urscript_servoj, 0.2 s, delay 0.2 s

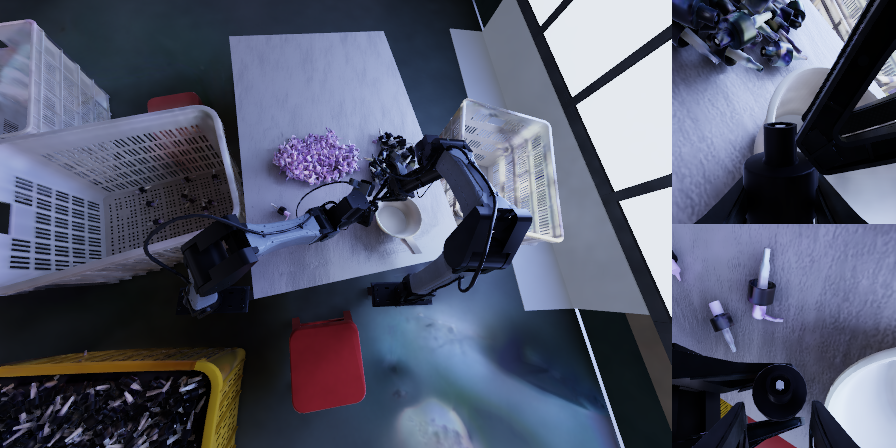R joints -3 105 82 -78 -37 -15, 304 -223 137, -11 60 -79, 13 -78 -61, 32. L joints -61 121 79 11 -2 -39, 285 -200 106, 44 -74 -52, -52 -67 53, 29. Camera 31 -11 745, 29 -10 -95, -3 -100 9
servoj([-0.0491, 1.8247, 1.4358, -1.3559, -0.6441, -0.2700]) # right
rq_move(171) # right
servoj([-1.0685, 2.1069, 1.3731, 0.1904, -0.0269, -0.6784]) # left
rq_move(181) # left

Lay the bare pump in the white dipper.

servoj([-0.0246, 1.8138, 1.3923, -1.2643, -0.6521, -0.2183]) # right
rq_move(172) # right
rq_move(255) # left
